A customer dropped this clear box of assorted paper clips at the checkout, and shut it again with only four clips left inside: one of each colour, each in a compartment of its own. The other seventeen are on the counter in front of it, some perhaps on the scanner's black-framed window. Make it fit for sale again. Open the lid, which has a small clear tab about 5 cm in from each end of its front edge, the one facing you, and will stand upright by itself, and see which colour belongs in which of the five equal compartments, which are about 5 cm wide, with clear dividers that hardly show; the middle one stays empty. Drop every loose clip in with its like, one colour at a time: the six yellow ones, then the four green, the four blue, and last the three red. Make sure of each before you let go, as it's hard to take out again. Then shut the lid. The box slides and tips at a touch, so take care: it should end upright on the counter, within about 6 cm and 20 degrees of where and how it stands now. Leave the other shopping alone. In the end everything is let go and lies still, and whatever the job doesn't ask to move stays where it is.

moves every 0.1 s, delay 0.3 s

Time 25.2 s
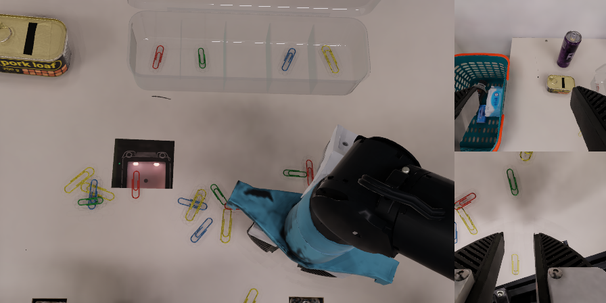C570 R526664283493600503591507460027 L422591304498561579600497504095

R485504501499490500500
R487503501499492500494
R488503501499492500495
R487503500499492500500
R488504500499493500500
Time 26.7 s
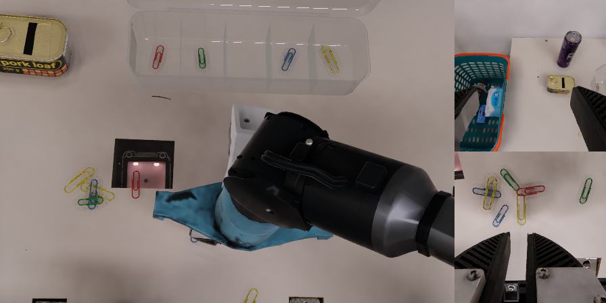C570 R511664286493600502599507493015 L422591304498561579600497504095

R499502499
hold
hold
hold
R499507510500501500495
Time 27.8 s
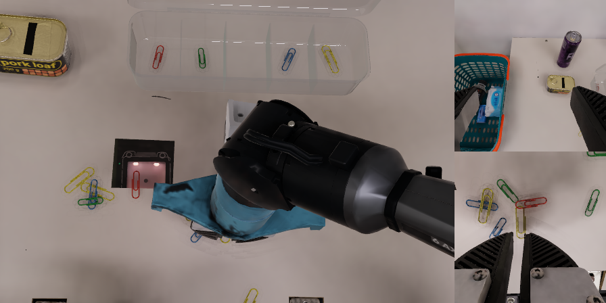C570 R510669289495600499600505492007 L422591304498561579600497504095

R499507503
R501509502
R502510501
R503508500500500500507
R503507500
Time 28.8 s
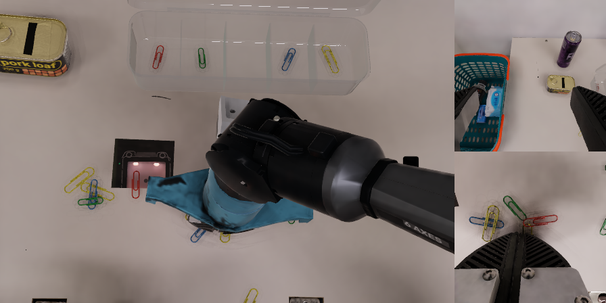C570 R508673292493600501599507492000 L422591304498561579600497504095

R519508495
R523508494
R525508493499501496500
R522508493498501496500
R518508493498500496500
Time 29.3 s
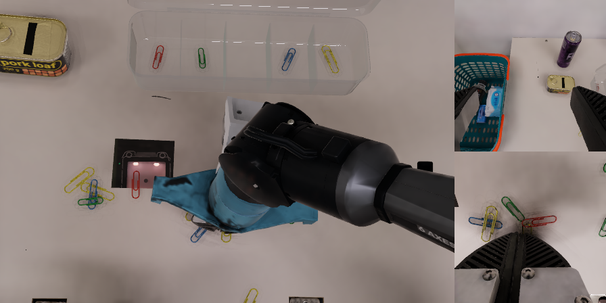C570 R509673292489599502599511492000 L422591304498561579600497504095

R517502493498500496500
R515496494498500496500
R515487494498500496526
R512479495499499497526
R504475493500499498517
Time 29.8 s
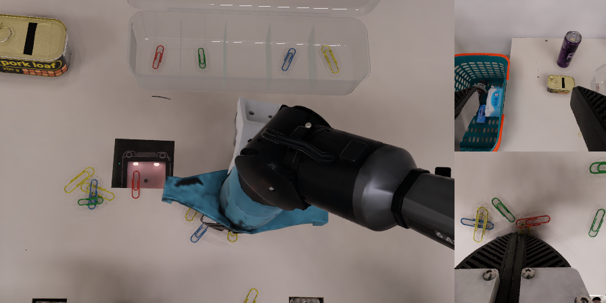C570 R512673292489599503599511491000 L422591304498561579600497504095

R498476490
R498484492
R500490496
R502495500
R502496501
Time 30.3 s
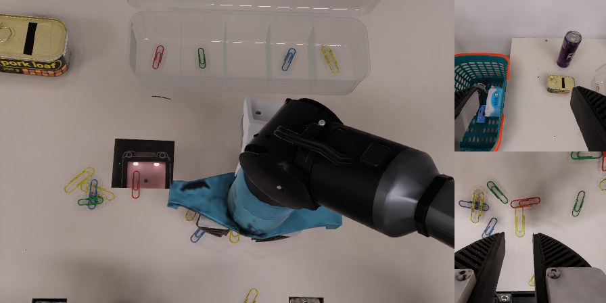C570 R514667289492600500599508492026 L422591304498561579600497504095

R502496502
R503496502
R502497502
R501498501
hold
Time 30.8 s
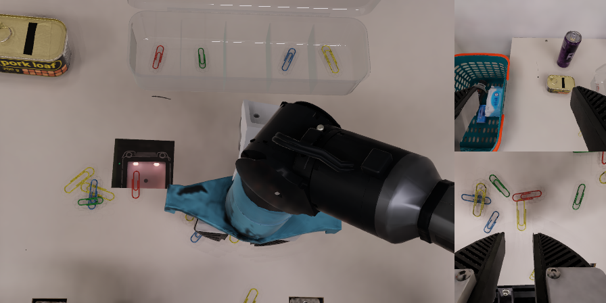C570 R513666288493600500599507492026 L422591304498561579600497504095

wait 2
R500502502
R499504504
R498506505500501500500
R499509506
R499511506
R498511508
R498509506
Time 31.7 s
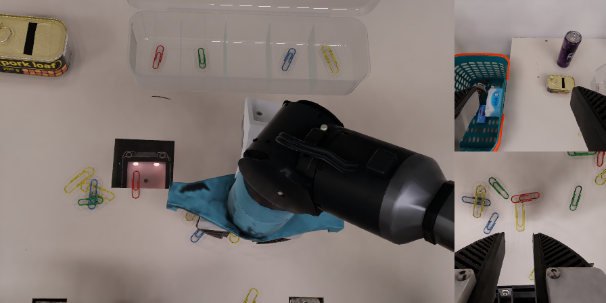C570 R514665288493600501599507491026 L422591304498561579600497504095

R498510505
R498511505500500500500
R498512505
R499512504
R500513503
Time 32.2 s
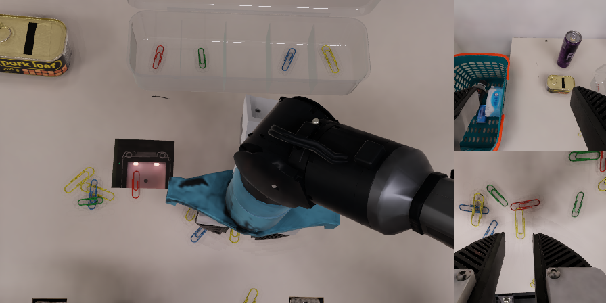C570 R514667290494600500599506490026 L422591304498561579600497504095

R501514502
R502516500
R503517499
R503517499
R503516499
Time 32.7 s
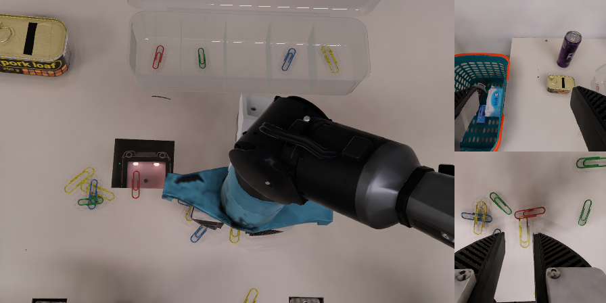C570 R512670292493600501599507489026 L422591304498561579600497504095

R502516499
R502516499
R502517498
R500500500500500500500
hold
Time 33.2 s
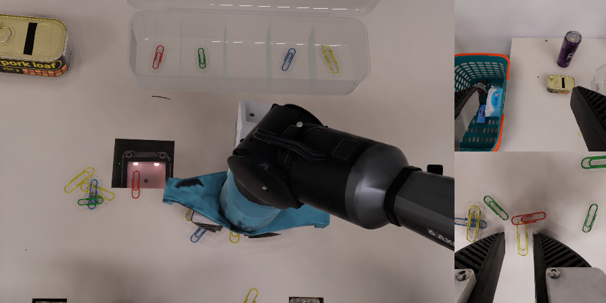C570 R513673292493600501599507489026 L422591304498561579600497504095

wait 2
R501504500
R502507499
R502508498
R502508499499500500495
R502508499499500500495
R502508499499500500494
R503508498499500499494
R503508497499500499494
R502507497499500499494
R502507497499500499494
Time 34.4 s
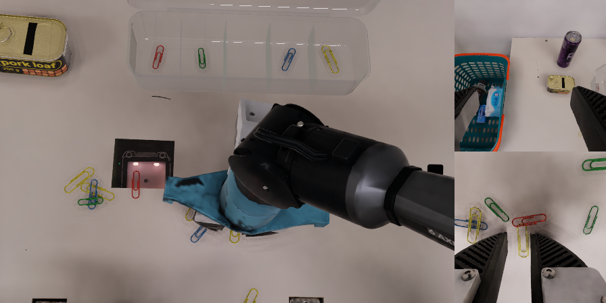C570 R512674292493600502599508489020 L422591304498561579600497504095

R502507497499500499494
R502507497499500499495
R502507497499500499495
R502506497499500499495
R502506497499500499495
